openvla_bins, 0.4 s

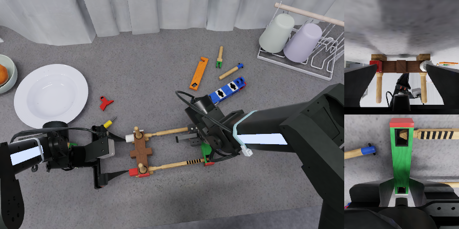R 90 54 752, -6 5 100, -99 15 -7, 26. L -140 117 735, 84 6 53, -16 -92 37, 88. Camera 756, 1 -38 -92

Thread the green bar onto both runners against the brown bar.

119 129 128 128 128 128 0 128 128 128 128 128 127 255
